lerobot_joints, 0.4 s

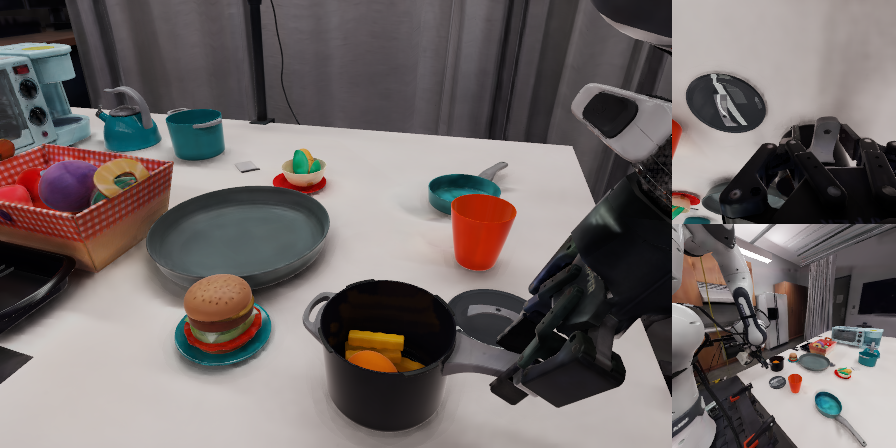R joints 40 18 -11 -145 -120 170 149, 367 223 69, 42 0 -91, -1 100 -1, 48. Camera 387 499 339, 37 -78 -50, -91 -41 -2
{"j1.pos": 40.3, "j2.pos": 18.2, "j3.pos": -11.4, "j4.pos": -144.6, "j5.pos": -120.2, "j6.pos": 170.3, "j7.pos": 148.6, "grip.pos": 55}

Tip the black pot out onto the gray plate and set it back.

{"j1.pos": 40.5, "j2.pos": 19.6, "j3.pos": -11.6, "j4.pos": -143.7, "j5.pos": -119.1, "j6.pos": 170.9, "j7.pos": 147.9, "grip.pos": 0}
